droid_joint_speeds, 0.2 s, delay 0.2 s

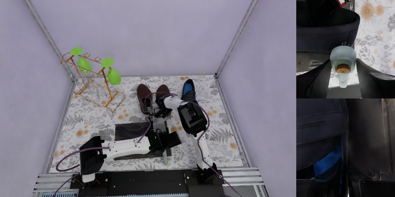R joints 26 133 92 -63 -58 -38, 259 -35 39, -49 70 -53, 57 -20 -79, 8. L joints -75 107 85 -45 -33 -73, 179 -89 112, 62 -15 -77, 3 -98 21, 43. Camera -123 -7 973, 56 -1 -83, -2 -100 0

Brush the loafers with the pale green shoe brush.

[0.00, 0.00, 0.00, 0.00, 0.00, 0.00, 1.00, 0.10, -0.26, -0.28, -0.42, -0.17, -0.01, 1.00]
